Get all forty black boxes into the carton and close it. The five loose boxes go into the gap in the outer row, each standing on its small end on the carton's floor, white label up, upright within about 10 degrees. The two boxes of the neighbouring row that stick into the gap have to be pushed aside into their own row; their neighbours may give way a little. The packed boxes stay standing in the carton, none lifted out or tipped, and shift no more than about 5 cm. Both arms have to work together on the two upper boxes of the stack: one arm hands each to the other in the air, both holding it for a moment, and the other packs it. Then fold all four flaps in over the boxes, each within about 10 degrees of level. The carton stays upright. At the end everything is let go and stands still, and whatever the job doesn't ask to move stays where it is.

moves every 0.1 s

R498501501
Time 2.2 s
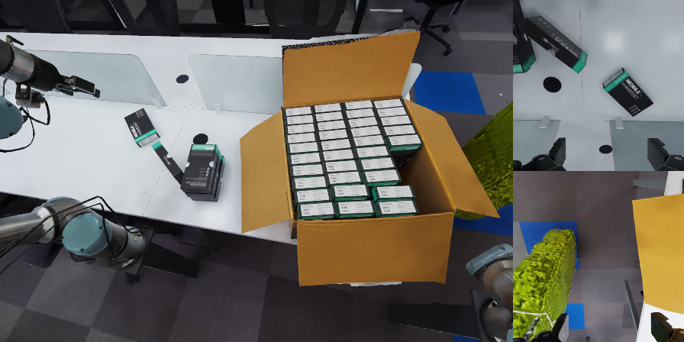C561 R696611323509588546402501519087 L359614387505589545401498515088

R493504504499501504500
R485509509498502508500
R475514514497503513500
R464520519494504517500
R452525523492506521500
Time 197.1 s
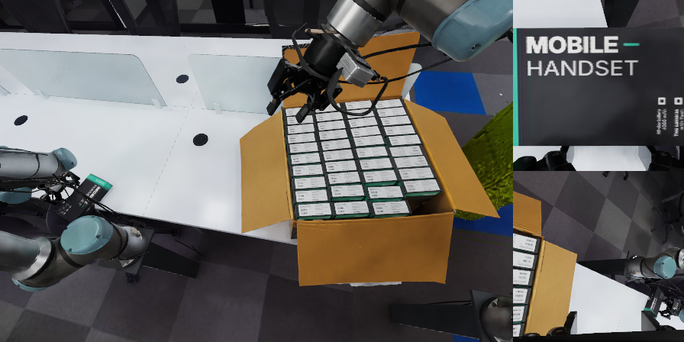C561 R506593332446582482420443482071 L283714346500600500459500409072

L516500485500484500500
L517500485500484500500
L517500486500483500500
L517500486500484500500
L518500486500484500500
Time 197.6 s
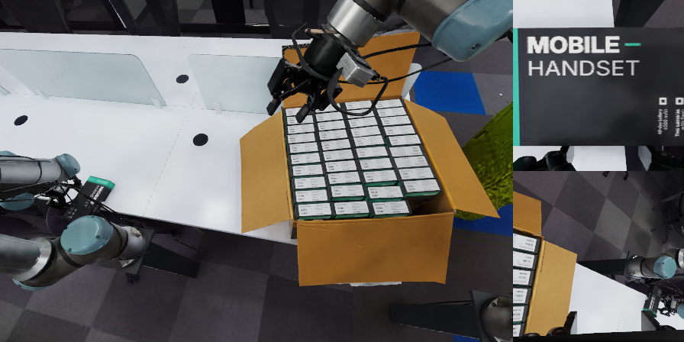C561 R506593332446582482420443482071 L288714342500600500475500403072

L519500487500484500500
L516500489500487500500
L514500491500488500500
L512500493500490500500
L509500495500493500500
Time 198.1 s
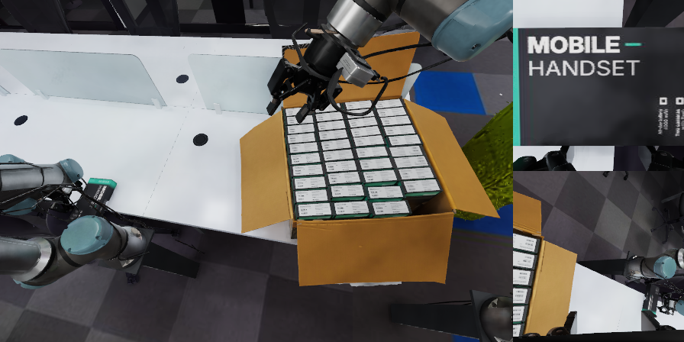C561 R506593332446582482420443482071 L292714338500600500489500401072

L506500497500495500500
L500492499
L495483501
L491463498499504497500
L489446496498508495500
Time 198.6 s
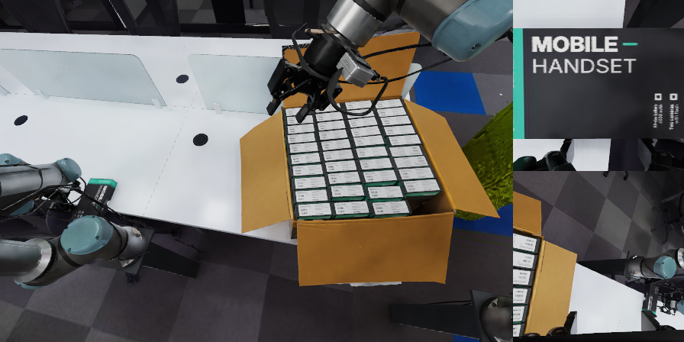C561 R506593332446582482420443482071 L292710337501600499491499400072

L491444490496515491500
L493447484494520487500
L495454480493523485500
L496460478492525483500
L497465479493525483500
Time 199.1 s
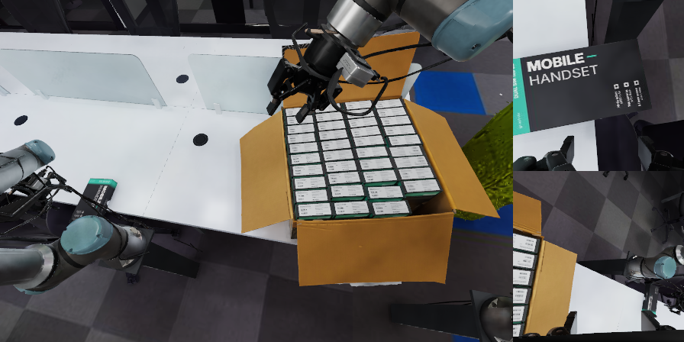C561 R506593332446582482420443482071 L290696332512599491472495404072

L498469480493524484500
L498478485495518488500
L499485491497512492500
L499492495498507496500
L500496499499503498500
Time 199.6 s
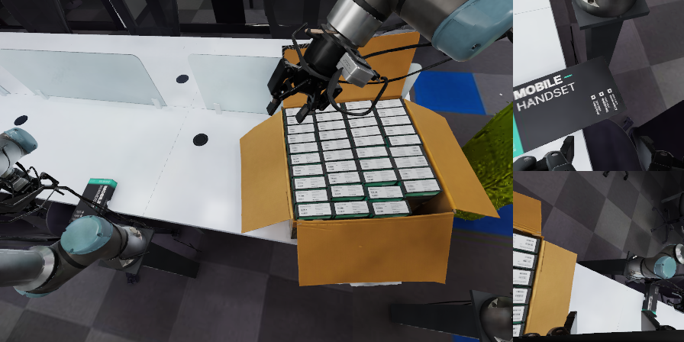C561 R506593332446582482420443482071 L290689328521596483455495411072

L500498500
hold
hold
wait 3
L500501500500501499500
L500501500500502498500
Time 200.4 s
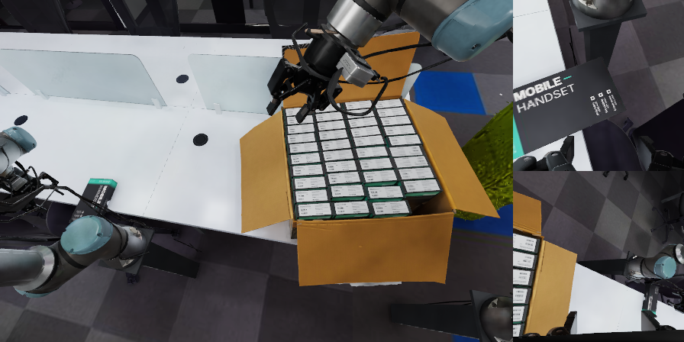C561 R506593332446582482420443482071 L290689328522596483454495411072

L501503499500505495500
L501504499499508492500
L502506498499512489500
L503508497499515485500
L504509497500518482500
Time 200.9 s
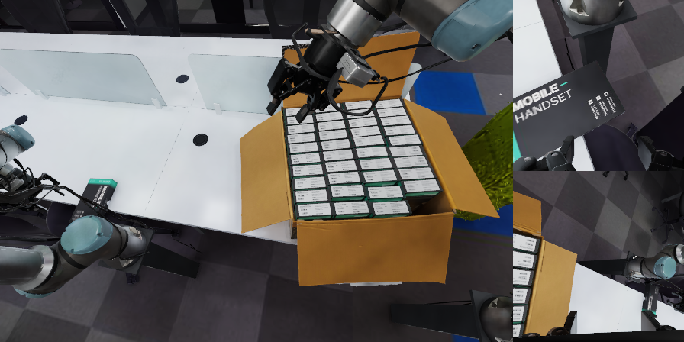C561 R506593332446582482420443482071 L290691328529594480445498416072

L504510496501521478500
L505511496502523475500
L505512496504524472500
L505513496506524469500
L504514497508524466500
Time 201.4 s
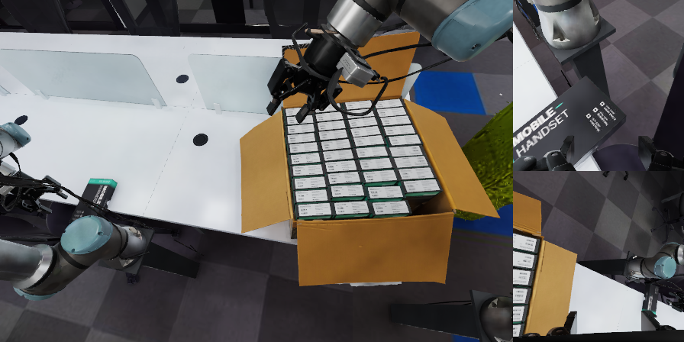C561 R506593332446582482420443482071 L291694327547584473429517432072

L504515497510524464500
L503515498513522463500
L503515498515521462500
L502515499518519462500
L502516499520516462500
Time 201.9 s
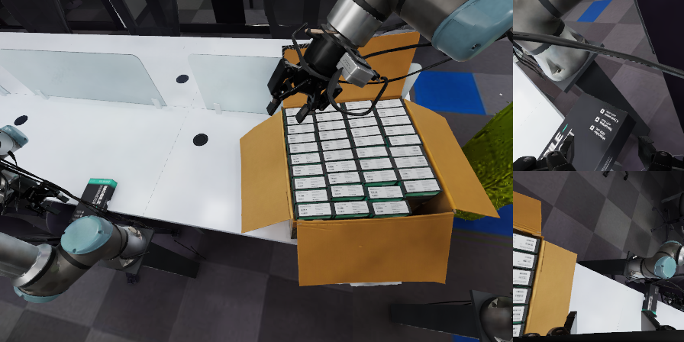C561 R506593332446582482420443482071 L292699326569566470429553454072

L501516500521514463500
L500516500522511464500
L499516500523508465500
L498515501523506467500
L498515501523504470500
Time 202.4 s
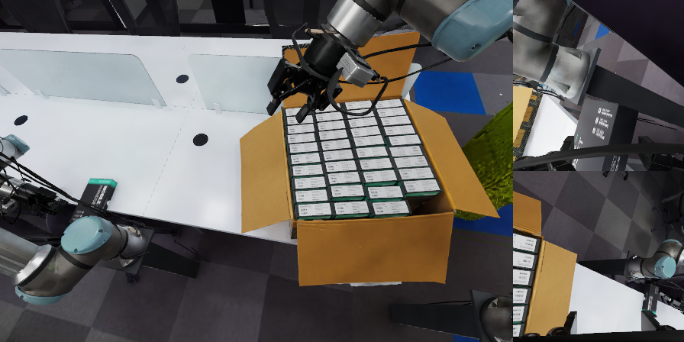C561 R506593332446582482420443482071 L292703326586544473451584478072

L498514501522502472500
L498513501520500476500
L498512501518499479500
L498510501516499482500
L498508501513499486500
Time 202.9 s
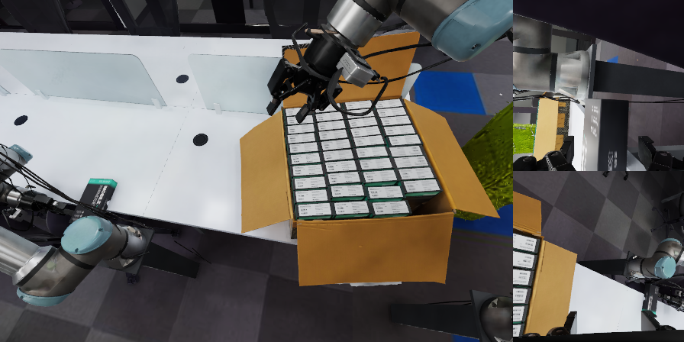C561 R506593332446582482420443482071 L292707326594526480473596498072

L499506501509499490500
L499504501506499494500
L500502500503499496500
hold
hold
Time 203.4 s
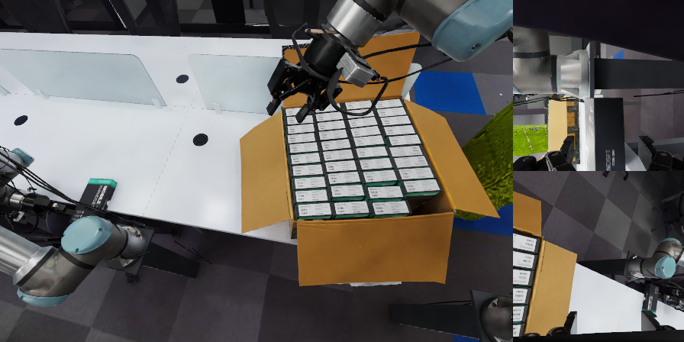C561 R506593332446582482420443482071 L291709326596521482479598504072

hold
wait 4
L505501499
L510502498
L516503497
L520504496
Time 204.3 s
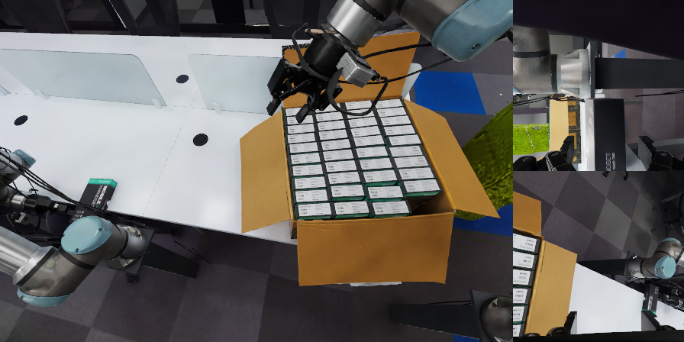C561 R506593332446582482420443482071 L293709326596520482480598504072

L520503496
L521504496
L521504496
L520504496
L520504496
